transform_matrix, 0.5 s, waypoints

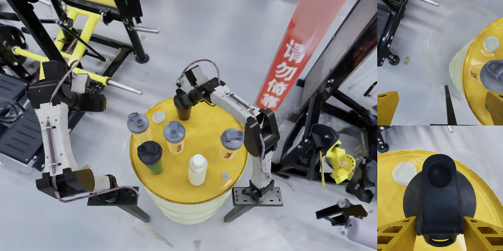R 398 -7 169, 40 38 -84, 68 -73 0, 46. L 267 359 319, 47 2 -88, 0 -100 -2, 94. Camera -199 -17 986, 49 0 -87, 0 -100 0
right matrix: 0.610 0.685 0.399 0.398 0.571 -0.729 0.377 -0.007 0.549 -0.002 -0.836 0.169; gripper: 0.046
left matrix: 0.880 0.004 0.474 0.267 -0.005 -1.000 0.016 0.359 0.474 -0.017 -0.880 0.319; gripper: 0.094

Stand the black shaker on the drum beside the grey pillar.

right matrix: 0.610 0.684 0.400 0.398 0.570 -0.729 0.378 -0.007 0.550 -0.003 -0.835 0.172; gripper: 0.037
